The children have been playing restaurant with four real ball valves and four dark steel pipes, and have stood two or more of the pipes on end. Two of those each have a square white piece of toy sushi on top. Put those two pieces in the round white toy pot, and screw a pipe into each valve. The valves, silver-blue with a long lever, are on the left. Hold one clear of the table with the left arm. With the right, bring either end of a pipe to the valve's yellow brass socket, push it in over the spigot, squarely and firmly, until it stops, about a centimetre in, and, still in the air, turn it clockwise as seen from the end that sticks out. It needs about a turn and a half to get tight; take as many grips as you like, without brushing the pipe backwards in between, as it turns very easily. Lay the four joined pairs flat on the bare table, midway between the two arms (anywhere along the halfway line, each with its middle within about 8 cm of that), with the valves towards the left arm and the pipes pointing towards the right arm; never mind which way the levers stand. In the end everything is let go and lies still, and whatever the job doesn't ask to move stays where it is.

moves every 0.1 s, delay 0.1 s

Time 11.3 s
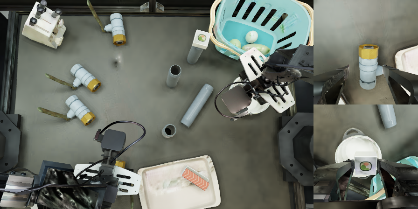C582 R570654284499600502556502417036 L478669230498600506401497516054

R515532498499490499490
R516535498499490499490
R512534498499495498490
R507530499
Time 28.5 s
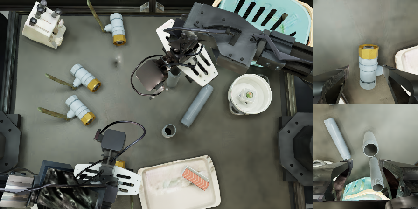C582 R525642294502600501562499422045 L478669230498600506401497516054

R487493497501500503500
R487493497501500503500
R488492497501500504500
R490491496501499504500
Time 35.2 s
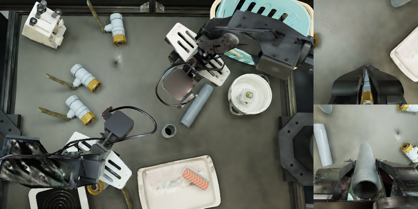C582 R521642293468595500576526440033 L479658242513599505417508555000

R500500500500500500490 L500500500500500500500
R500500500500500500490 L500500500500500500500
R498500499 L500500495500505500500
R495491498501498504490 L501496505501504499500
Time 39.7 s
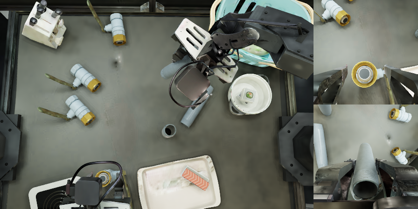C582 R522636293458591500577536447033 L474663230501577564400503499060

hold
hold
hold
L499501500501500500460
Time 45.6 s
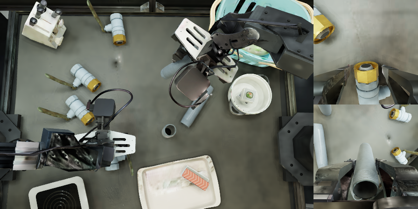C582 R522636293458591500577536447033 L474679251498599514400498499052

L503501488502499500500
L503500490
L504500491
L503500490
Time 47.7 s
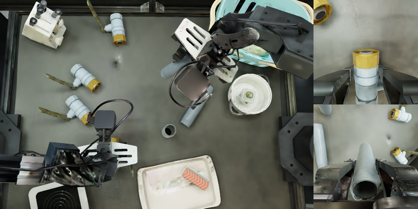C582 R522636293458591500577536447033 L475680245497599517400498496037

L499500500500500500464
L500493500
L500486500
L500480500
L503474500
L505478499
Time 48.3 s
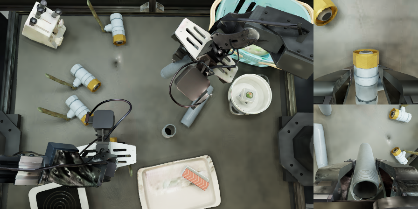C582 R522636293458591500577536447033 L474678246495598517400495495037

L505485499
L504490499
L505491500
L505491500
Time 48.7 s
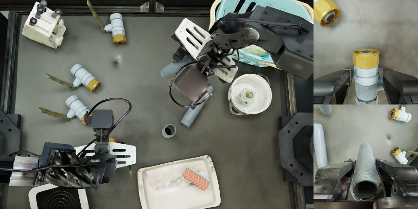C582 R522636293458591500577536447033 L474676245495598517400496495037

L505491500
L504493500
L502495500
L501498500
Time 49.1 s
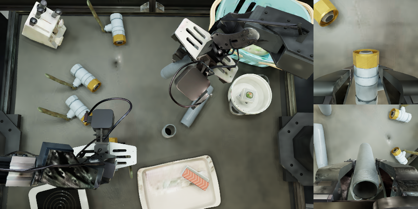C582 R522636293458591500577536447033 L475674245497599517400497496037

hold
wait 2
R500493500501498503490 L500492502500508498490
R499483500502496507490 L500483504499516496490
R500479501503496510490 L500477509499520495490
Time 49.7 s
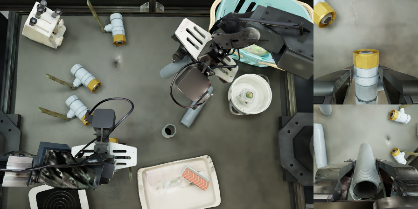C582 R521635293456590500577538449033 L476671245500599516400499503037

R502480501503496510490 L498478514500520496490
R503482502503496510490 L498478521500519496490
R503483503502496509490 L498478525500519496490
R503484503502497509490 L499476528501519495490
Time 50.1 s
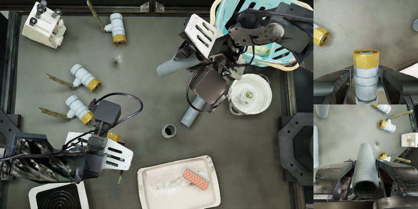C582 R521627292445583500576550458033 L477662250511598514405506531037

R503486503502497509490 L499476530501519495490
R502487502503497510490 L499477531502518495490
R501489502503497510490 L500477533502518495490
R501494503501499506490 L500486523501511497490
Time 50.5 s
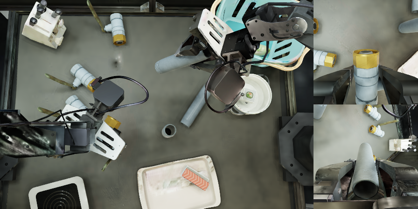C582 R521621292435576500572561466033 L478652260520597511417511555037

R500496503501500506490 L502486523501510496490
R499495502502498507490 L504481527502514495490
R500497502501499506490 L505484522502510495490
R500498503501500506490 L505484527502510494490
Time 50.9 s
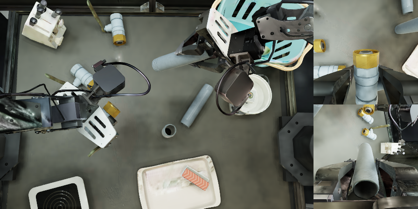C582 R521618292430571500568567471033 L478647266525596509428512569037

R498498503502499507490 L506482529503515494490
R496498503502498508490 L507479534504517492490
R495499504502498509490 L506480536505516492490
R493501504502499510490 L507483533505517491490
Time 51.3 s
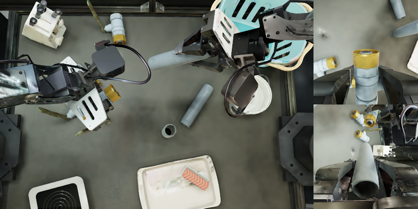C582 R520615292423564500563575477033 L479641276532594507444513582037

R492502504503499510490 L507485532505517491490
R490504503503499509490 L507489530506516491490
R488506503502499509490 L506492528506516491490
R485510502502499509490 L506498523506516490490
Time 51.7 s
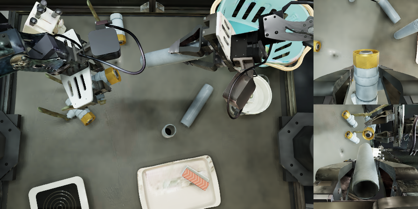C582 R516614292415552500552584487033 L480636287543590504471509595037

R484515503501499508490 L507502519506515490490
R488514501499500505490 L505505512503508494490
R489515499497501501490 L502509507501504497490
R489515498496500499490 L502512503501504498490
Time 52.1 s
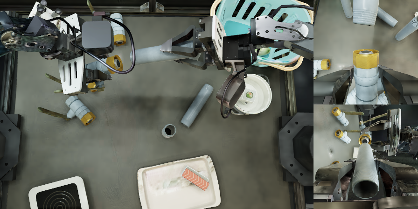C582 R512615293410544501543590492033 L482634293553585503490503599037

R489515498497500499490 L502513503501504498490
R490511500 L501512504500502498490
R490509500 L500512504499501498490
R491508500 L500512503499501499490
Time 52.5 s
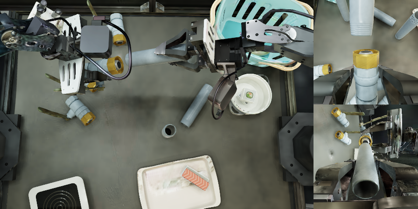C582 R509618293410544501544590491033 L482635293555583502497500600037

R491507500 L501511503499501499490
R490506500 L501511503500502499490
R492505501 L501511503
R494504500 L500510502
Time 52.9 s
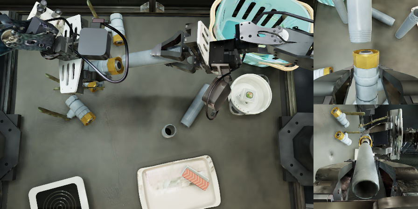C582 R507619293410544501544589491033 L483635293558582501502497600037

R496502500 L500509502497498500490
R496502500 L500510503497498501490
R496502500 L500510503497498501490
R497503499 L500507502
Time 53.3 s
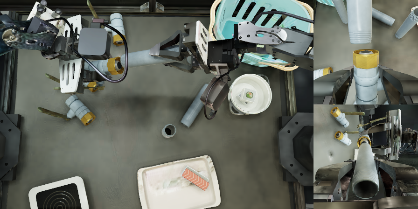C582 R506620293410544501544590491033 L482637294558582501502498600037

R498503500 L500504501
R498502500 L501502500
L500502500
hold
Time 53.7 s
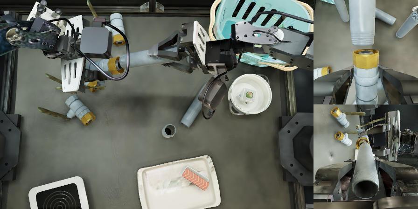C582 R506620293410544501544589490033 L482638294557582500501499600037

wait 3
R502502499499499500490
R503504499499499501490
R503506499499498502490
R504507501
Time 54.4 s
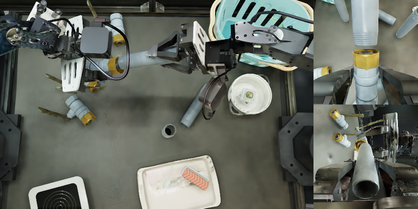C582 R505620292409542499542590490033 L482638294557582500501500600037

R503509502
R501509503
R502509503
R502507502
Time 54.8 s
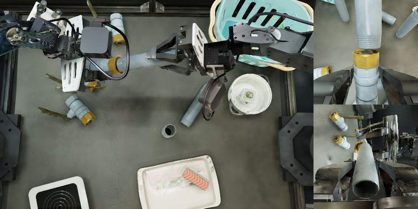C582 R505621291409542497542590490033 L482638294557582500501500600037

R503506503
R504505503
R504505503
R504505503
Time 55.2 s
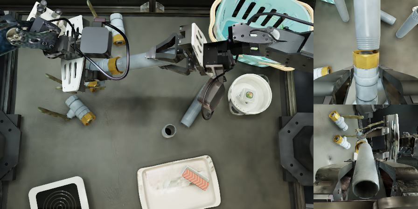C582 R504621292409542498542590490033 L482638294557582500501500600037

R503505501
R502503501
R502502501
R501501501
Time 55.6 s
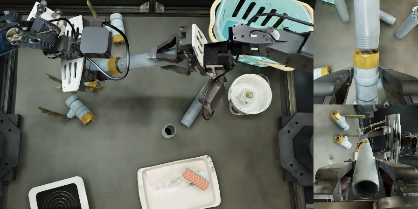C582 R505622292409542498542590490033 L482638294557582500501500600037

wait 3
R502502500
R503501501
R501501500
R499501500
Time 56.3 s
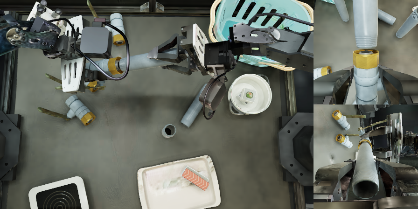C582 R506623292410543498543590490033 L482638294557582500501500600037

hold
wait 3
R498500500
R496501500
R495502499
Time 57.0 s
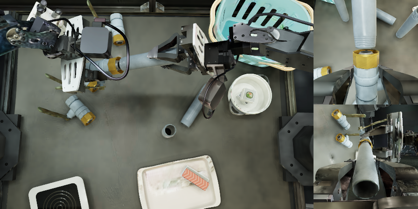C582 R505623293410543498543590489033 L482638294557582500501500600037

R494500499
R493499498
R492497497
R492495497
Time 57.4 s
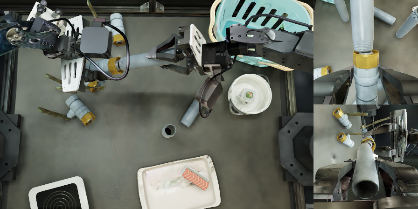C582 R505625293410544499543589488033 L482638294557582500501500600037

R493494497
R494494495 L501500499
R495494495 L501499499
R495494495 L501500498
R495494495 L501500499
R495495495 L501500499
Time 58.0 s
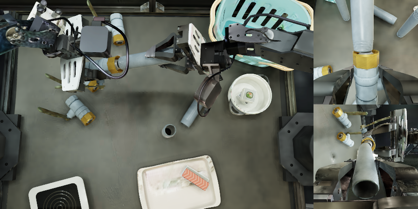C582 R504625294410543499543589488033 L482638294557582500500500600037

R496496495 L501500498
R497497495 L502498499
R497497496 L502499499
R498497496 L502498500
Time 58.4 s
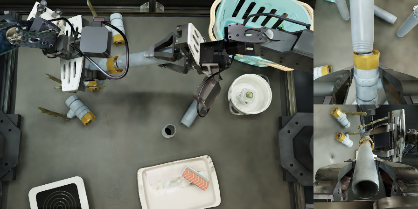C582 R504625294410543499543590489033 L482639294557582500500500600037

R498498496 L502498499
R498499496 L502498499
R498499497 L502498499
R498499497 L502498499
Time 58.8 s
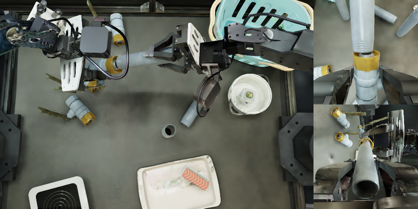C582 R504624294410543499543590489033 L482639294557582500500500600037

R499499496 L502498498
R502502502
R503502504
R503502504
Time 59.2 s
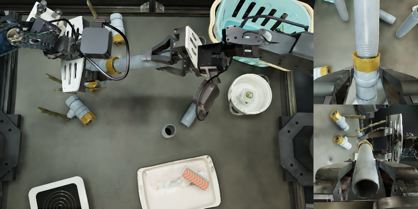C582 R502623292409542497542590490033 L482639294557582500501500600037

R502501504
R502502504
R498502503500502497490
R493502504500502494490
R489502503502501492490
R488503501503499492490
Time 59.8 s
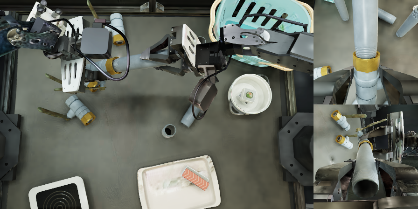C582 R502624292411545498545589487033 L482639294557582500501499600037

R490504500502499494490 L501498499
R492505497502499497490 L503498497499500495490
R494505496 L505497496499500491490
R495505496482510499490 L505496496499500488490
